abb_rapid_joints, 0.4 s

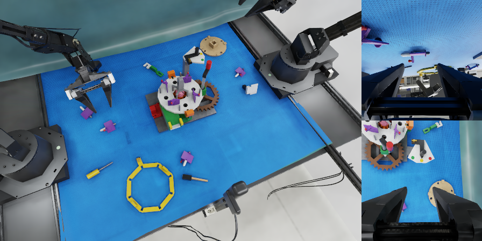R joints -22 -47 36 0 63 -24, 92 -247 298, 23 54 -81, 97 -3 25, 37. L joints 47 16 36 -33 72 -22, 97 230 49, -68 -8 -72, 2 -100 9, 47. Camera -331 135 646, 42 -20 -89, -39 -92 2
T_ROB_R: MoveAbsJ [-22.0,-47.0,36.2,-0.4,62.6,-24.3], vmax, fine, tool0;
T_ROB_R: g_MoveTo 37.2;
T_ROB_L: MoveAbsJ [47.1,16.4,35.9,-33.2,72.0,-21.7], vmax, fine, tool0;
T_ROB_L: g_MoveTo 46.8;

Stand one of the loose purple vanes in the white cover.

T_ROB_R: MoveAbsJ [-22.1,-47.0,36.2,-0.4,62.6,-24.3], vmax, fine, tool0;
T_ROB_R: g_MoveTo 38.3;
T_ROB_L: MoveAbsJ [48.6,18.0,38.3,-35.3,71.4,-22.0], vmax, fine, tool0;
T_ROB_L: g_MoveTo 47.5;
